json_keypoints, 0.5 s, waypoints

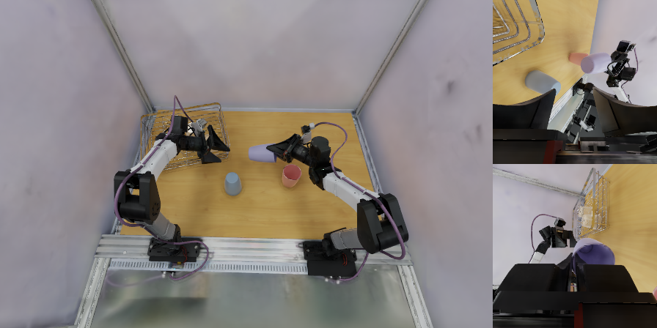R 338 -66 232, 62 77 -15, 10 -26 -96, 5. L 328 127 195, 26 -84 -48, 6 -48 87, 81. Camera -170 16 945, 52 1 -86, 3 -100 0
{"right": {"points": [263.5, -158.8, 249.3, 336.3, -62.7, 243.7, 338.7, -69.2, 219.8]}, "left": {"points": [296.3, 227.1, 252.2, 330.7, 102.1, 238.9, 324.6, 151.1, 150.2]}}

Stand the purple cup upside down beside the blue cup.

{"right": {"points": [233.4, -124.3, 264.5, 312.3, -35.0, 282.2, 315.3, -36.0, 262.4]}, "left": {"points": [301.0, 227.5, 251.3, 338.9, 105.3, 276.4, 325.3, 123.2, 177.1]}}
